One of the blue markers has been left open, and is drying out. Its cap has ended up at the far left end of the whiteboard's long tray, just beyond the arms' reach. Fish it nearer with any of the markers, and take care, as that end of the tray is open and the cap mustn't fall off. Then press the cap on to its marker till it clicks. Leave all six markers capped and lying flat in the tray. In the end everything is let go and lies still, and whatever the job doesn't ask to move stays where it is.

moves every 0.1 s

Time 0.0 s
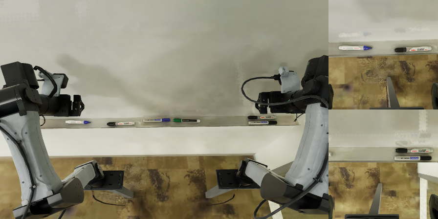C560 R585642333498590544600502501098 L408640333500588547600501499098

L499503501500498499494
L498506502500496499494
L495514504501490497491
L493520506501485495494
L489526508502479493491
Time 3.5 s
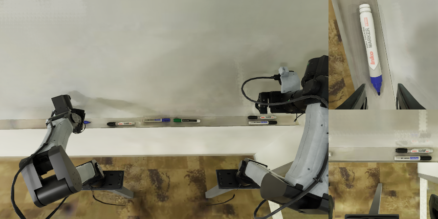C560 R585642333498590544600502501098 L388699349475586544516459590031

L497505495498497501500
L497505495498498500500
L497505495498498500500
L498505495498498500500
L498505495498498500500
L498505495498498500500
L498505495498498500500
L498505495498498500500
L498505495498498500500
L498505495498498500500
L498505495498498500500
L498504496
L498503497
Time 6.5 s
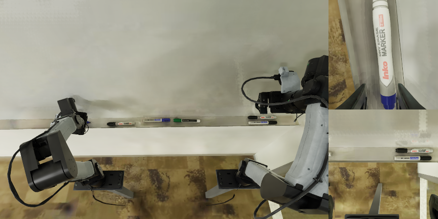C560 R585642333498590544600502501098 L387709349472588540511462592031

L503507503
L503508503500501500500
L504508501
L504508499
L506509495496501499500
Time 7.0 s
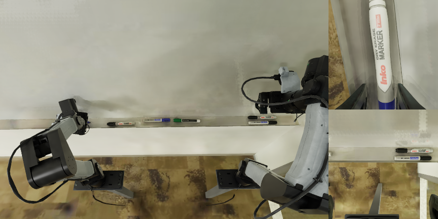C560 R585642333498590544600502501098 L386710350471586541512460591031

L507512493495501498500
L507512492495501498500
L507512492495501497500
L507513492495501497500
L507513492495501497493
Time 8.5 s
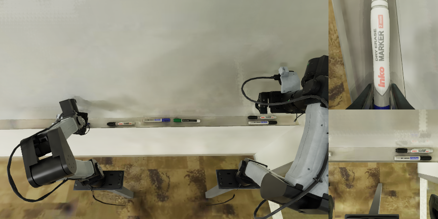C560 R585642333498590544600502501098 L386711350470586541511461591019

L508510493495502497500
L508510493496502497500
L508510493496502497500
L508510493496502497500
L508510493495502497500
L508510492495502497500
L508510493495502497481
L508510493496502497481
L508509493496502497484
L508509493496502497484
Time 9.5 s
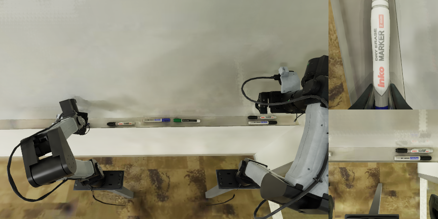C560 R585642333498590544600502501098 L386711351470586541511461591016

L508509493496502497484
L508509493496502497490
L508509493496502497490
L508509493495502497490
L508509492495502497490
L508509493496502497490
L508509493496502497490
L508509493496502497490
L508509493495502497490
L508509492495502497490
L508509493496502497490
L507504492496502497490
L507500491496502497490
L505487489497502497490
L504474487498502498490
L504463488501504499490
L501455493504505502490
L504460494505510504490
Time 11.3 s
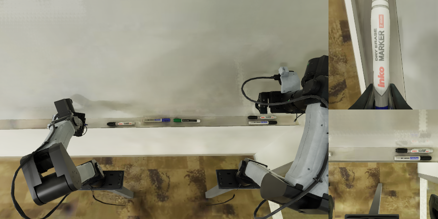C560 R585642333498590544600501501098 L387702346471586541512460591016

L508468493505515505490
L513473491505520508490
L516476489506523510490
L520480486505526511490
L521481487505527512490
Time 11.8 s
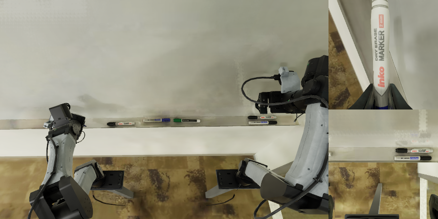C560 R585642333498590544600501501098 L391693341472579554536456582016

L522480488505527513490
L523481489506527513490
L525481490506528514490
L526482490506528514490
L527482492505528514490
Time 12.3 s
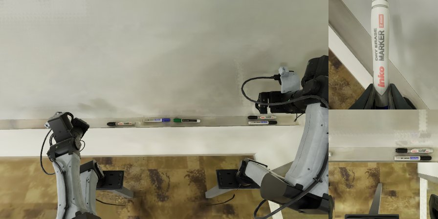C560 R585642333498590544600501501098 L397686337475570567561458567016

L528482492506528514490
L530483494505529514490
L531482494507529514490
L532482495507529514490
L532480496508529514490
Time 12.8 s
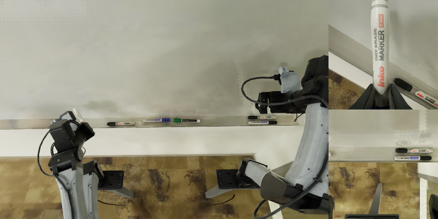C560 R585642333498590544600501501098 L407680333487562577586468540016

L533480498509529514490
L533478498510529513490
L533475499511529513490
L533474500512529513490
L535471501513529513490
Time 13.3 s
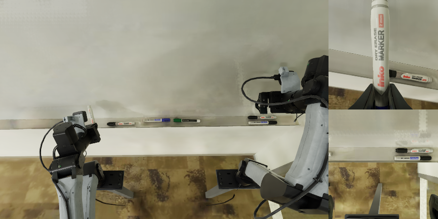C560 R585642333498590544600501501098 L418678333504558581598480509016

L535468501514529513490
L535466502516528512490
L534465503517527512490
L535464504517527511490
L534462505518527511490
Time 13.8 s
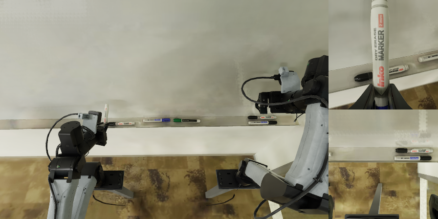C560 R585642333498590544600501501098 L430675332525555580596494474016

L533461506519526510490
L533462506519526510490
L536462505519527509490
L538460505519527509490
L540460504519528508490
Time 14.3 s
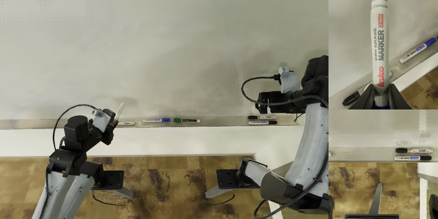C560 R585642333498590544600501501098 L442671334542553574583509446016

L540460503519527507490
L539460503519527507490
L541460502519527506490
L542460501520528506490
L544461500519528505490
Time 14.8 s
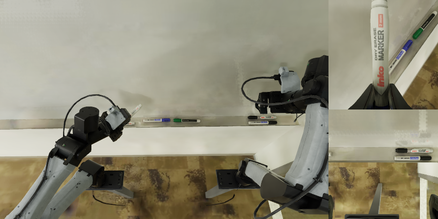C560 R585642333498590544600501501098 L456667334557554562560525424016

L544462499519528505490
L545462499519528504490
L546462498519528503490
L547463496519528503490
L548463495519528503490
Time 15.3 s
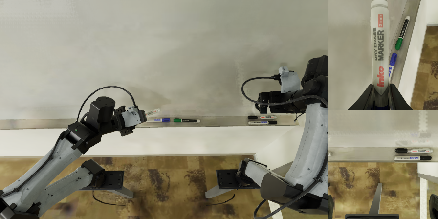C560 R585642333498590544600501501098 L471664334567558547528539412016

L548464495518528503490
R497501500500499501494 L548467495518528502490
R494502500500499502494 L548466494518528502490
R479506501501495505488 L549469492517528502490
R466509501502492509491 L550470491517529502490
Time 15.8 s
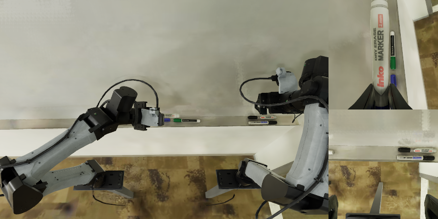C560 R582644332495591542600503504087 L488661334572562532495551414016

R455508500502491513487 L545473491515526501490
R453504499503491515491 L539477490513524501490
R454503500502492515495 L534479490512522501490
R454502497501492516491 L534480489511522501490
R452501496501492517491 L535481489511522501490
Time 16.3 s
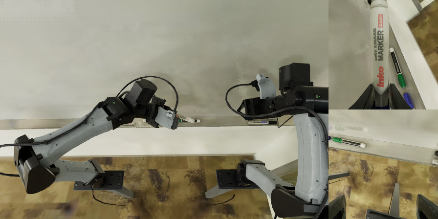C560 R564647330475589539596518520070 L502659334573565522470559425016

R456499495500492517495 L533482488510521500490
R455498494500492517492 L533483488509521501490
R454497494500491518492 L534484487509522501490
R456497494499491517495 L532483488509521500490
R460495494499492516491 L531485486508521500490
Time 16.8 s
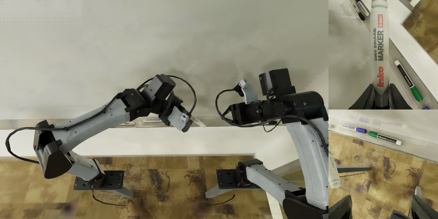C560 R548648326455583532588535533058 L514659334572569513451563440016

R464494496500494515491 L529486486508521500490
R468495496500494513495 L529486486507520500490
R477495498500497511500 L521487487505516499490
R483494500500498508492 L518487486504515499490
R487494500501499507492 L516487487503514499490
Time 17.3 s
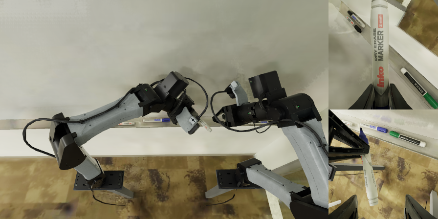C560 R539648324445579527581544538047 L522659333569572506439563453016

R489495499501498506495 L517486487503513498490
R491496499500498505500 L516487487502512498490
R491496499500498505500 L514488487502512498490
R492496499500498504500 L512487488501510497490
R493497500501498504500 L512487488501510497490
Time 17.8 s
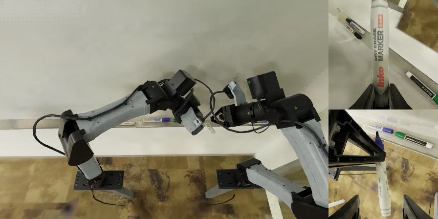C560 R537647324442577526579547539044 L526659332568574503433563461016

R495497500501499503500 L512487488501510497490
R495497500 L513487489501509496490
R496497500 L510487489500508496490
R496497500 L507487489499507496490
R497497500 L507486490499506496490
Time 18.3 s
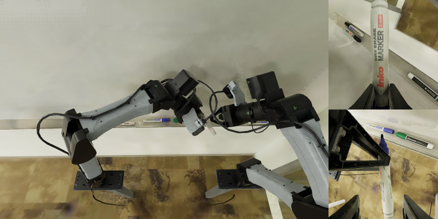C560 R537648324441577526579547539044 L527659331567574502431563464016

R497497499 L507486490499506496490
R497497499 L507487491499505496490
R497497499 L507487490499505496490
R497497499 L507487490498505495490
R497497499 L507487491498505495490
R497497499 L507487491499505495490
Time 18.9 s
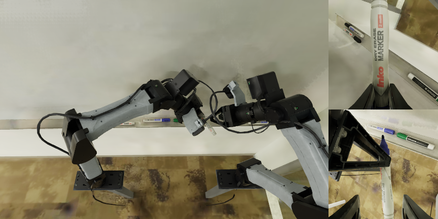C560 R537647324441576526579548539044 L527659331567574501431563465016

R497498500 L507487491499505496490
R498499500 L507487491499505496490
L507487491499505496490
L507487491499505495490
L507487491499505495490
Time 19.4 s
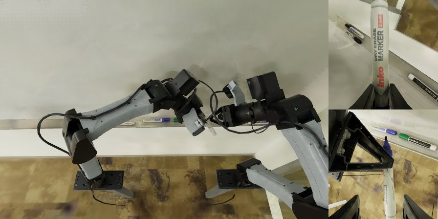C560 R536647324440575526578549539044 L527659331567574500431563465016

L506488492499504496490
L505489494499504496490
L505489494499503496490
L505490494499503496490
L505490494499503497490
L505490494499503496490
L505490494499503496490
L504491494499503497490
L504491494499503497490
L504491494499503497490
L504491494499503497490
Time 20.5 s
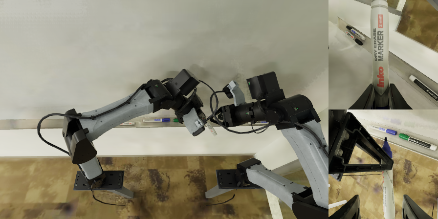C560 R536647324440575526578549539044 L528658330568574500431564466016

R499504501 L504491494499503497490
R497508501 L504492495499503497490
R495514502500499500500 L503495496
R494517503501499500500 L501497498
R496512504
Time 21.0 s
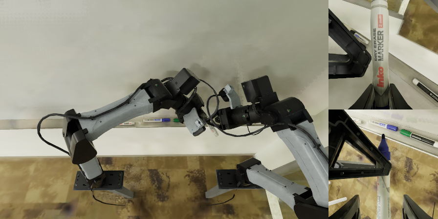C560 R534652323439576523577549540044 L529656329569572497432565467016

R496510505503500500500
R496508505504501501500
R497510505503501500500
R499506505503501500500
R499504506503502499500
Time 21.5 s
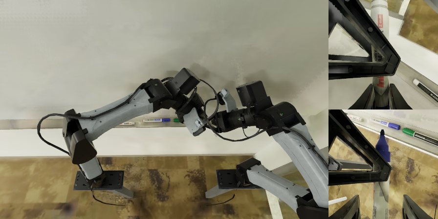C560 R532656323437575523575550542044 L529656329570572497432565467016

R499505504503502499500
R499507503502502499500
R501505503502502499500
R501504504502503498500
R500504504502502498500
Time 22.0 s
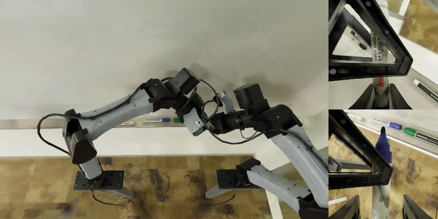C560 R531659322437574523575551543044 L529656329570572497432565467016

R501503504502502498493
R503502504502503498493
R503500504502503498500
R503501504502503498500
R504501504502503498500
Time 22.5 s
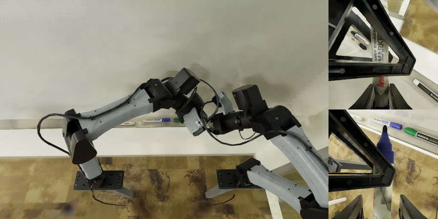C560 R530659322437574523575550543038 L529656329570572497432565467016

R504501504501502498500
R504500504501502498490
R504500504501502498490
R504500504501502498494
R504500504
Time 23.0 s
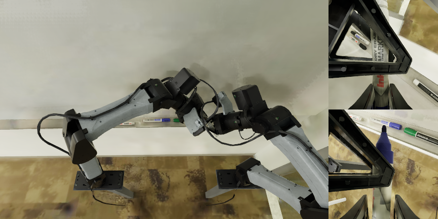C560 R530659322437574523575550543028 L529656329570572497432565467016

R503500504
R503500503
R504500504501502499490
R504500504501502498490
R504500504501502498494
R503500503
R503500503
R503500503
R503500504501502499494
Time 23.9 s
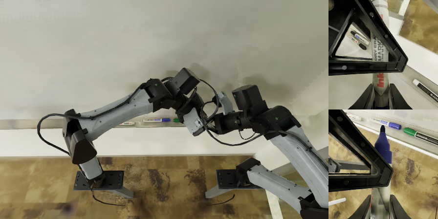C560 R530659322437574524575550543018 L529656329570572497432565467016

R503500504501502499494
R503499503
R503500503
R503500503
R502499503502501499483
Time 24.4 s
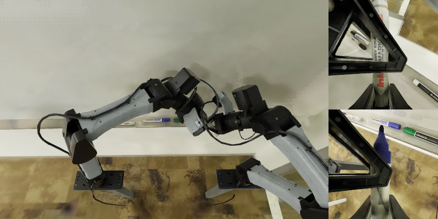C560 R530659322438574524576550542016 L529656329570572497432565467016

R502500503
R502499503
R503499503
R503499503
R503500503
R503500503
R503499503
R503499503
R503499503
R503499503
R503500503
R502500503
R502499502
R502500502
R502499502
R502499502
R502499502
R502500502
R502500502
R502499502
R502500502
R501500502
R501500502
R501500502
R502500502
R502500502
R501500502
R501500502
R501500502
R501500502
R501500502
R501500502 L500501500500500500514
R501500502
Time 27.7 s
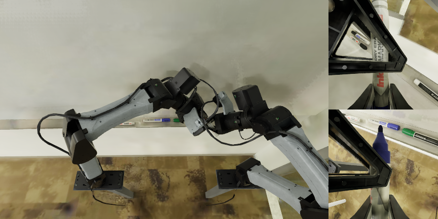C560 R531659323438574525576549542016 L529656329570571497432566467022

hold
L500501500500500500490
L500501500500499501490
L500501499500499501494
L499501500
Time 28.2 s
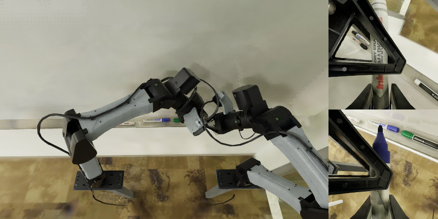C560 R531659323438574526576548544016 L529656329570571497432566467019

hold
hold
L499502500500499501518
L499502500500499501518
L499501500500499501510
hold
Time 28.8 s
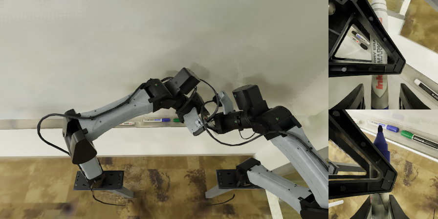C560 R531659323438574526576548543016 L529656329570571497432566467036

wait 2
L498500500
L498500500
R503501498 L493495500
R506502498 L488490501
R512503497 L484486502
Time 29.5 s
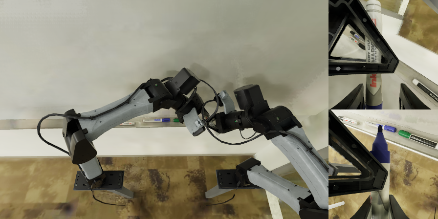C560 R532659324439575526577549540016 L529656329569572497431565467036

R516504495 L483482502
R521505493501497499490 L483487504499495499500
R521505491501495499490 L485493507497492499500
R518505489501493500490 L486506510494486499500
R516506488500492500490 L487517514492480499500
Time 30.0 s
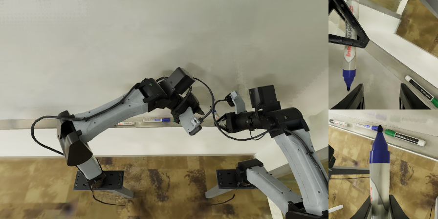C560 R542661325441575530580548536016 L524657329568573498433562459036

R510505488500491501490 L487524518490476499500
R505503489500491501490 L489522521491473498500
R499501490501492501490 L490518523492472496500
R497501492501493501490 L491517524492471495500
R496500494500494502490 L490517524492470495500
